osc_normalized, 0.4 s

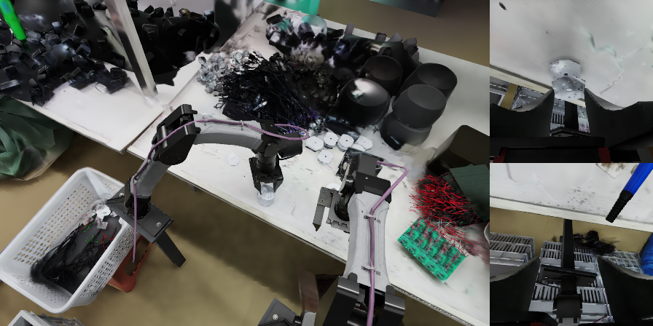R 255 -234 151, 13 4 -99, 30 -95 0, 86. L 298 7 51, 1 -2 -100, 71 -70 3, 44. Camera -92 -187 908, 43 31 -85, 59 -81 0

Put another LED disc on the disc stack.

[0.000, 0.000, 0.000, 0.000, 0.000, 0.000, -0.99, 0.000, -0.002, -0.063, -0.003, -0.010, 0.004, 0.23]
